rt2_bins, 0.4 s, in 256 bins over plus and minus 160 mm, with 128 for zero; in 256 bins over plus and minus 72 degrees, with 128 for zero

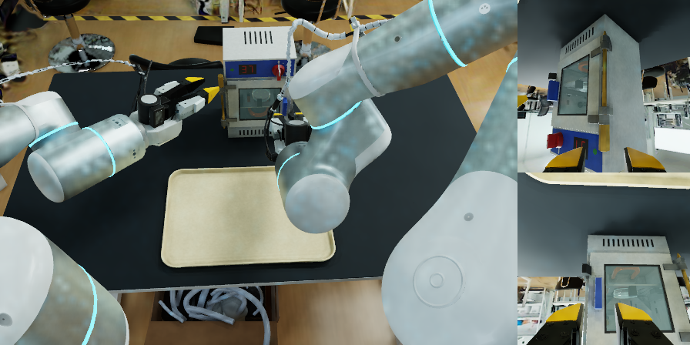R 793 -70 153, 86 1 -52, -2 100 0, 30. L 830 108 216, 72 -67 -20, 68 73 0, 35. Camera 76 26 857, 62 -3 -79, -4 -100 1

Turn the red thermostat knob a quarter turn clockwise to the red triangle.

0 129 128 128 128 128 128 200 128 128 128 128 128 128 190
